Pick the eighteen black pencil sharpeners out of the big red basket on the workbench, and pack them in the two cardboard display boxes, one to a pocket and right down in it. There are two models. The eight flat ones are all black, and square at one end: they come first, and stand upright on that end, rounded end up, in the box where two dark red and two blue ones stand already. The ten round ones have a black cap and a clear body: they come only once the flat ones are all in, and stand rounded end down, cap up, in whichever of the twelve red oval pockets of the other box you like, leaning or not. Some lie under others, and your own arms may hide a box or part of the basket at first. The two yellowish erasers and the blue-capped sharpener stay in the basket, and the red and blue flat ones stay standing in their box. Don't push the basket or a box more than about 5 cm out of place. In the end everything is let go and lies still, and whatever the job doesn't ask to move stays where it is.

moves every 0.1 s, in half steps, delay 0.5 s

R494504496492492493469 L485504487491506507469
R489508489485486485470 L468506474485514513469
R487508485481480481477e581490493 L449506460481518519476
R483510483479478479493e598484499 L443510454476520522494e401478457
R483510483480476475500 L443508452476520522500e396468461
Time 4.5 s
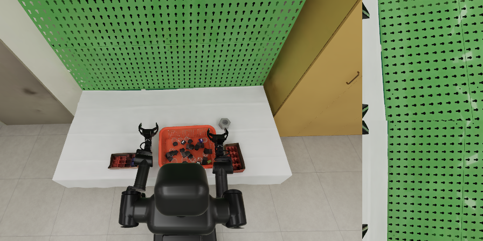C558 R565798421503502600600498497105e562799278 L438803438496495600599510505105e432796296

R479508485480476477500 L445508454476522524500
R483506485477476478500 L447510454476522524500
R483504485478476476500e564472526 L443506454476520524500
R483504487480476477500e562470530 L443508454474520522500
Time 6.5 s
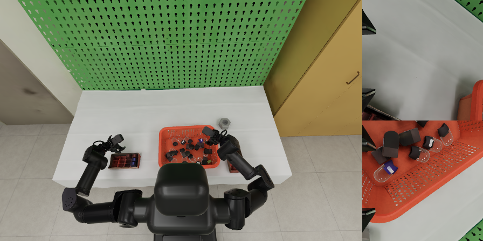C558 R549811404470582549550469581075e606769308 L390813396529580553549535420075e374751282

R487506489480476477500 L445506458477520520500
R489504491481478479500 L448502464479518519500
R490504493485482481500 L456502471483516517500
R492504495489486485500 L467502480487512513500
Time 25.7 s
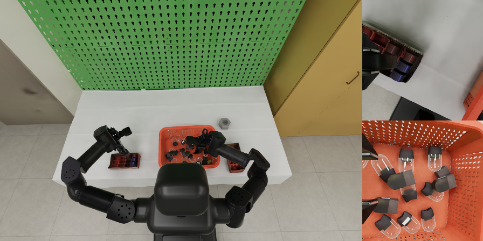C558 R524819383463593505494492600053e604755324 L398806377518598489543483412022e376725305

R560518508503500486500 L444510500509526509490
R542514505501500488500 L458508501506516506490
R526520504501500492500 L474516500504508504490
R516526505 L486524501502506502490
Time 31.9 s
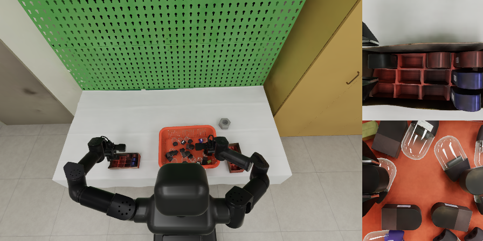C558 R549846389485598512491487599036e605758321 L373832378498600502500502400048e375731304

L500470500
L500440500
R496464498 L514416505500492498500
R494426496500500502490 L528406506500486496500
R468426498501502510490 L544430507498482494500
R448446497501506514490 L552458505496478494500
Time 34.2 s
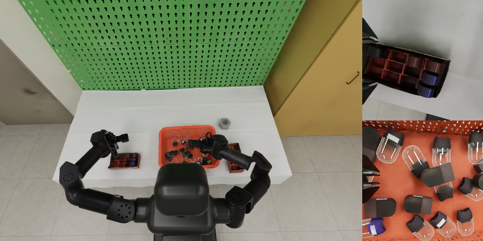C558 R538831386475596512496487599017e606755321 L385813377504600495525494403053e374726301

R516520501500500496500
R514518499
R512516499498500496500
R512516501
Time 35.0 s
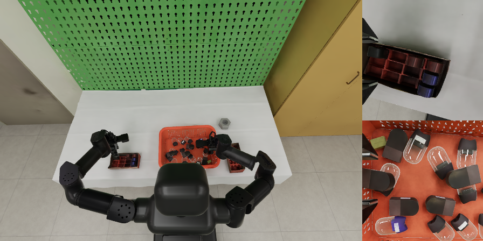C558 R549831387484598512492487599053e610752319 L385813377504600495525494403053e374726301

R502502498
R504502500
R502502500
R502502500
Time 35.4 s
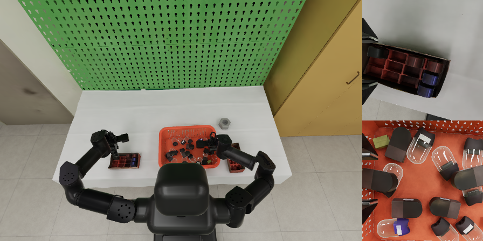C558 R550833387485598512491487599053e610752319 L385813377504600495525494403053e374726301

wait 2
R500506502498508498500
R500512504496514498500
R496514504494514500500
R498512506494516500500
R498512506496510500500
R494512504
R496514502
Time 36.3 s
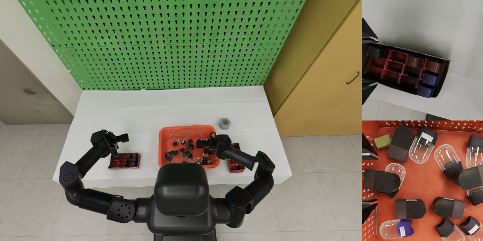C558 R551834387487598511494488599053e609752320 L385813377504600495525494403053e374726301

R496514500
R496516500
R496516502
R496516500
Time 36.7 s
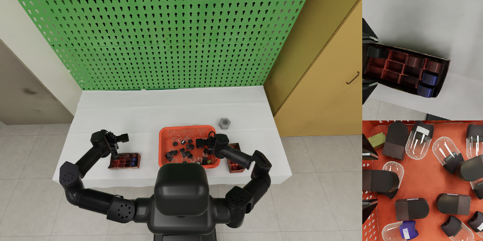C558 R551837388488599509502491600053e606754321 L385813377504600495525494403053e374726301

R498514500
R496516500
R496516502
R496516500
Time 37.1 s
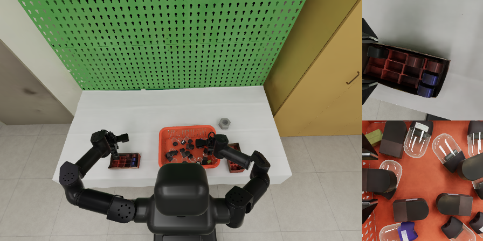C558 R550840388488599509502491600053e605756322 L385813377504600495525494403053e374726301

R498516500
R498510500
R498504500
hold
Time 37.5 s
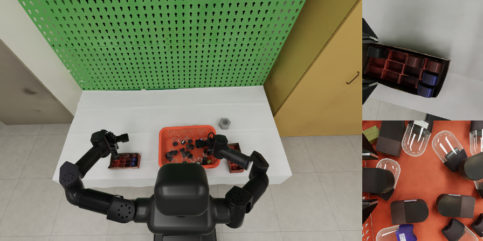C558 R550843389488599509502491600053e604757322 L385813377504600495525494403053e374726301

hold
hold
hold
R500500500500500500460
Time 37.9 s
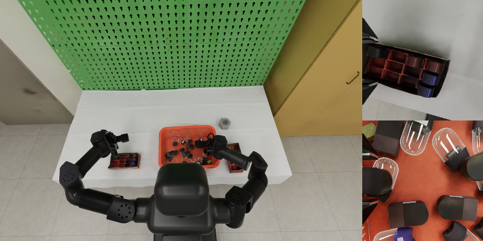C558 R550845389488599509502492600053e603758322 L385813377504600495525494403053e374726301

R500500500500500500460
R500500500500500500460
R500500500500500500465
R500500500500500500465
R500500500500500500465
L520494499500496498500
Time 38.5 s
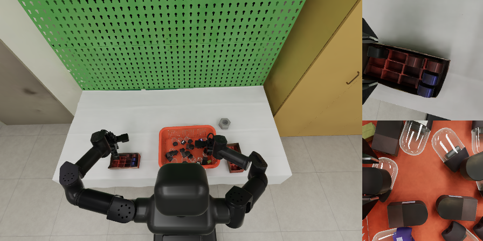C558 R550845389488599509502491600039e603758322 L385813377504600495525494403053e374726301

L540488499500494498500
R498470498 L554482500500494498500
R496440496502502502490 L556482502498494498500
R496436502 L544486503500494498500
R472448498505506512490 L548486503500494498500
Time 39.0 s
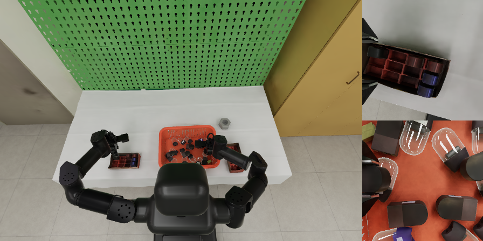C558 R550845389488599509502491600036e603758322 L386812377504600494526494404053e374726301

R446456492509512521490 L554484500498492498500
R457472491507510515490 L544486503
R455482489507510517490 L544486501500496498500
R441482488509514521490 L554484500498492498500
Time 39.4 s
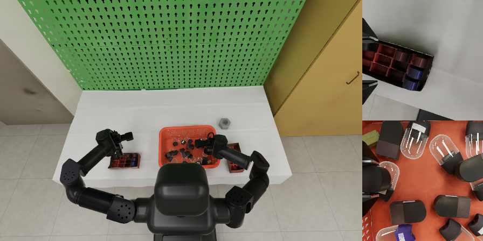C558 R549839388487599509503491600036e605756322 L395809377506600494531492405053e375725303

R427480483508516525490 L568480501498492498500
R425480481508514525490 L568480501500492498500
R427480481508514525490 L568482501498492498500
R429480483510516525490 L568482501498490498500
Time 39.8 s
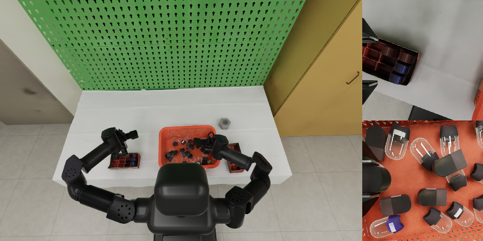C558 R541832387478596516511487598036e606757319 L404807377507599493535491407053e377724307

R427480483510516527490 L568482501498492498500e524508538
R427482479508516527490 L568482501498492498500
R429482479508516525490 L570484499498492496500
R427480481508516525490 L570484499498492496500
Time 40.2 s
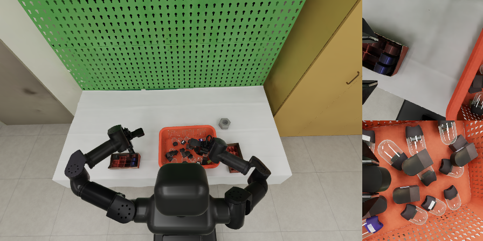C558 R528828385465590526524482595036e604765315 L417803376510599492542489410053e380723313

R427480481508514525490 L566482500498490498500
R429480481508514525490 L568482501498490498500
R429480481508516527490 L568482503498490496500
R429480483508516527490 L561476510500490498500
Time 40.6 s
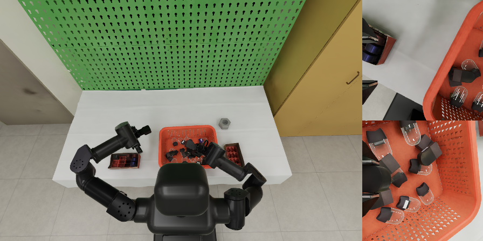C558 R514824383454581538538480590036e598775309 L430799376512599492548487413053e385723320

R429482481508516525490 L560476508500490500500
R429480481508514525490 L562478506498488500500
R429480481508514525490 L560484506498488498500
R437486484509514521490 L554490506500490498500
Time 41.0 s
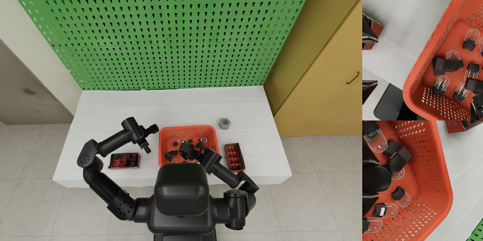C558 R500819380447569549552481583036e590786301 L444796375515598490553484417053e392724328

R453494485505508516490 L538496505500494500500e525462512
R463496487503506512490 L522512503e518464507
R470494492503508510490 L510522501
R469494490503506510490 L508526497500498502500
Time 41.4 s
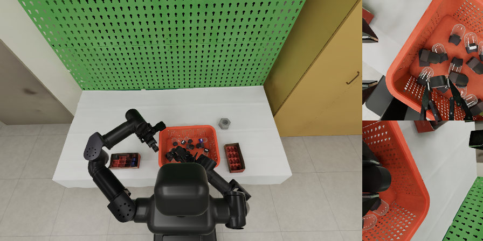C558 R486815378442555560564485575036e579793291 L458791375517598490559482421053e400718335

R476496492501504508490 L508522497
R480496493502504506490e498500504 L508520497e508484503
R484496495502504506490e503498508 L506516498498498500500e508478501
R484496497502502504490 L502512498
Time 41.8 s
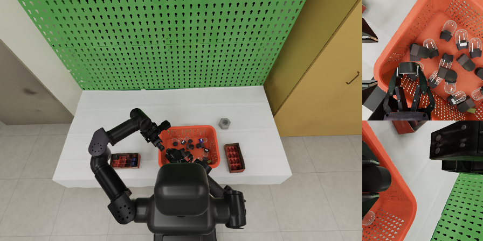C558 R477812376441545567571488570036e572797285 L465792375518598491562481424053e404713337

R486496499502502504490 L504512500
R484494497504502504490 L506514498
R490498495 L504512498
R494500496e507498511 L500508498e504486498
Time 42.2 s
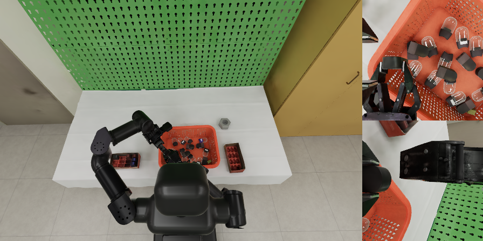C558 R472811375441541570574492567036e569797283 L467796375518598490562481424053e406713338

Re509496513 Le502486498
hold
hold
hold
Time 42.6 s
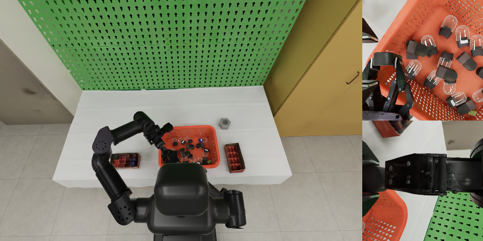C558 R470810375442538572575492565036e569797283 L468798375518598490563481424053e407711339

hold
hold
L500512500
L500520500
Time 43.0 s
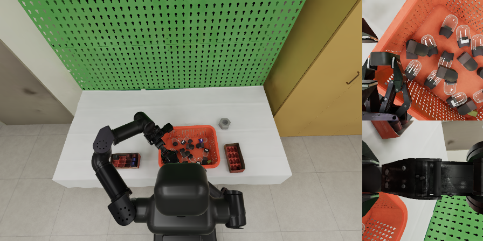C558 R469810374442538572575492565036e569797284 L468799374518598490563481424053e408710339

L500524498
L500520498
L500518498
L500518498
L500518498
L500516498e502496500
L500510498e502492500
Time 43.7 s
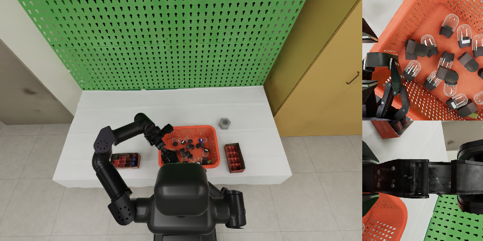C558 R469810374441538572575492565036e570797284 L469802375518598490563481425053e408712339

hold
hold
hold
hold
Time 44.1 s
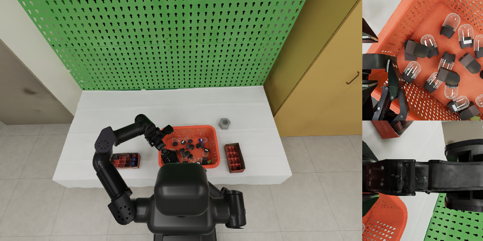C558 R469810374441538572575492565036e570797284 L469805374518598490563481425053e408713339

L502500500500500498460
L502500500500500498460
L500500500500500500460
L500500500500500500476
L500500498500500500478
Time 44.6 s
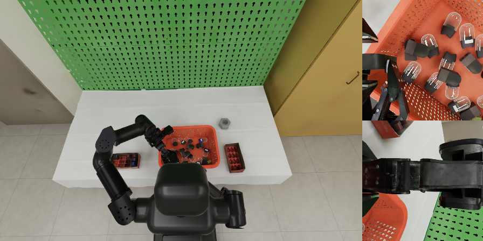C558 R469810374441538572575492565036e570797284 L468806374518598490563481425053e408712339

L500500498500500500478
L500500498500500500478
hold
R500500500500500502518
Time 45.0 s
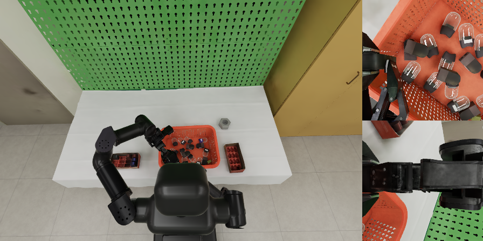C558 R469810374441538572575492565036e570797284 L469806374518598490563481425022e408712339

R500500500500500502518
R500500500500500500516
R502502500498500500506
hold
hold
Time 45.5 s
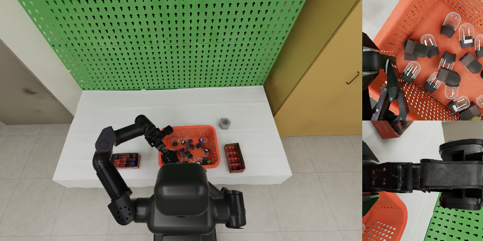C558 R469810374441538572575493565036e570797284 L468806374518598490563481425022e408712339

hold
hold
R511492485
R526484470500500498500
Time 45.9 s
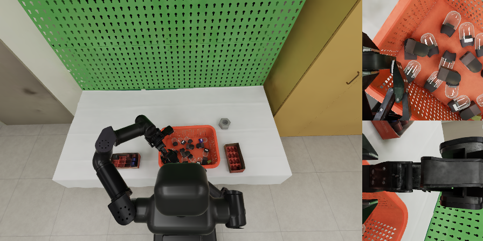C558 R469810374441538572575493565053e570797284 L469806374518598490563481424022e408712339

R542490467497492488500 L482482505500502500490
R548494471495486480500 L461464507502506502490
R542498497496482474500 L445468508504512502490
R531504512494478470500e529474578 L438484504504516502490
R531504522496478468500e524468590 L430498499504516502490
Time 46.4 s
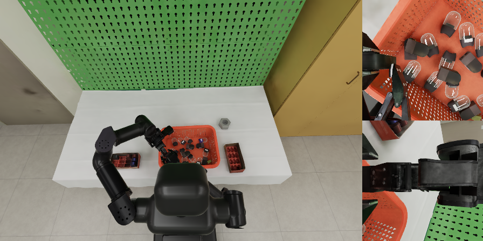C558 R470809372441538571575493566053e571797284 L469806374518598490563481424022e407712339

R528504524496478470500 L430502499504516502490
R525508520494476470500 L430502497504516502490
R529510522494478468500 L430502497504518502490e464486464
R530510524496478468500 L428502497502518504490e464488464
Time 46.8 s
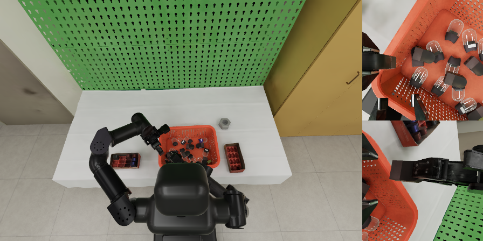C558 R478810367440550562566486574053e578794288 L460801376516598491558483420022e403710336

R529510522496478468500 L426502499504516504490
R531512522494478468500 L430504499504516502490
R529510522494476468500 L428506497502516502490
R532512524496478466500 L428506497502516504490
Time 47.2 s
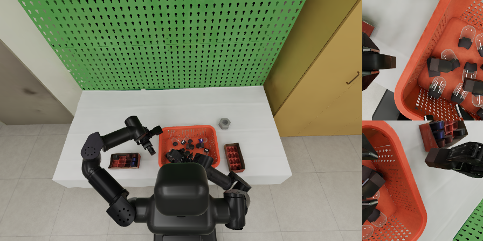C558 R484812370443566549548479585053e582787305 L445802376513599492548487413022e395710329

R534512524496478466500 L428506499504516504490
R533512522494478468500e495404568 L428508499504516502490
R532510526494478468500e490402563 L428510499504514502490
R534508528496478466500 L426510499504514502490
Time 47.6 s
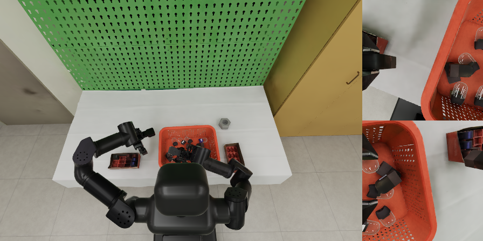C558 R488815372452580536528475593053e584775320 L431803377509599494536491407022e388709322

R532508526496476468500 L428510501502514504490
R532510524496476468500 L426510501502514504490
R534510526496478466500 L426510501504516502490e477528460
R530512524496478468500 L428512499504514502490e477532460
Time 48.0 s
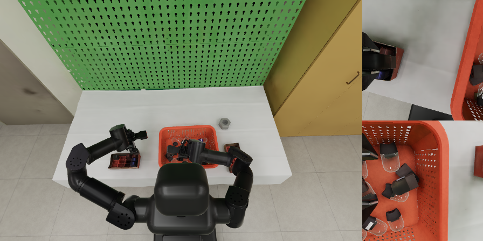C558 R494819375466591523506477597053e583759334 L416804377506600496524495403022e382710314

R528512524498480472500 L438514500502512502490
R523510520499488480500 L456512499500508502490
R515518513499494488500 L470520498500504500490
R509526509499496492500 L478526497500504500490
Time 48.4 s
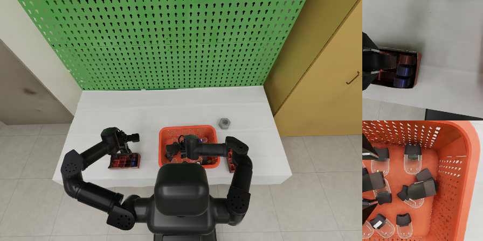C558 R500821378484598514485484598053e578744342 L402806378502600498512498401022e378713307

R510528507498496494500 L480528497
R508524505500496494500 L484524497500502502490
R508520505 L488520499
R504516502498498496500 L492516499
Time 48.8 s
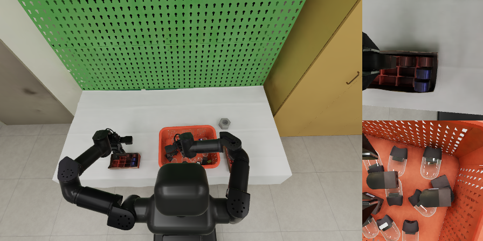C558 R504824380499599510471490595053e571735346 L391809379501600500504500400022e375717302

R506516504 L492514499500502500490
R506514504 L492514499
R506516502500498496500 L490514499500502502490
R504512502 L492510497
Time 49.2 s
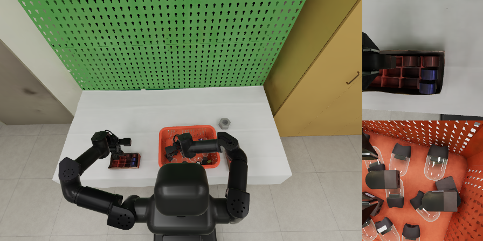C558 R505829381503600510468492594053e569736346 L388813378501600500502500400022e375718302

R504506502e502512498 L496506498
R504502502e504512496
hold
hold
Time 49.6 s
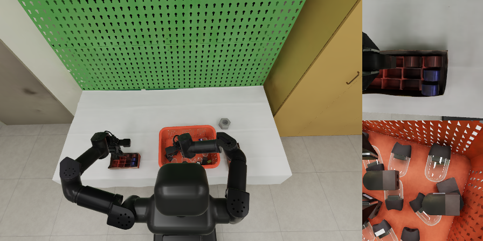C558 R506832382504600509467493594053e568737346 L386816379501600501501501400022e375719303

hold
hold
hold
hold
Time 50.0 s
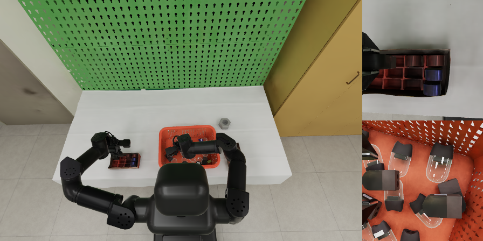C558 R506833382505599509466494594053e567739346 L386817378500600501501501400022e375719303

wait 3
R502504502500500502496 L500506500
R502510502 L498510500
R502514502498500502500 L498514500
R504516504 L500516500
R504516504498500502500 L502516498
R504518500 L502514498
R504518500 L502514500
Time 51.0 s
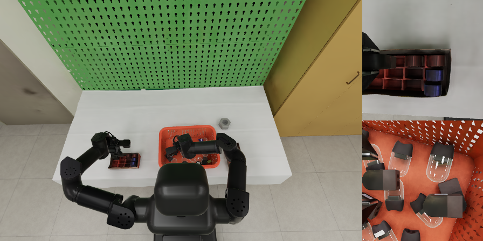C558 R506833382505599509466493594052e568739346 L386818378500600501500501400022e375719304

R504518500 L502514502
R502516500e502520494 L502514500
R502516500e502522494 L500514500
R500518498 L500514500
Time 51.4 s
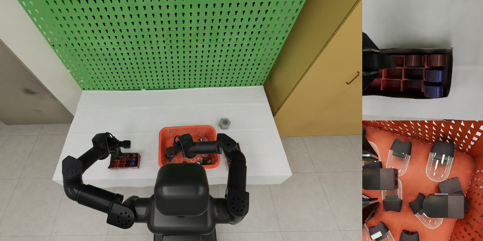C558 R506835383503600508466494594050e568741345 L385821378500600501500501400022e376719305

R502518500 L502514502
R500516502 L502514502
R500516500 L502516502
R500516500 L500516500
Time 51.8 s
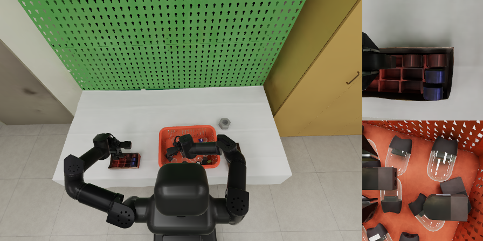C558 R507838383503600508466494594050e568743345 L385823378500600501500501400022e377720307

R500518498 L502514500
R500518500 L502508500
R502518500
R502518500e501520492
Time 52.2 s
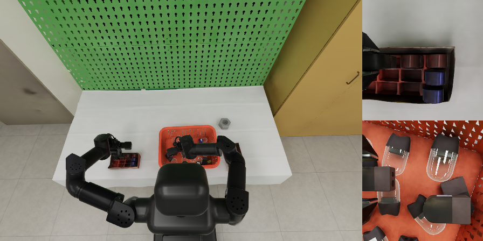C558 R507841384503600508466494594050e568746344 L385826379500600501500501400022e377720308

R502518500e501522492
R498512496
R500504498
hold
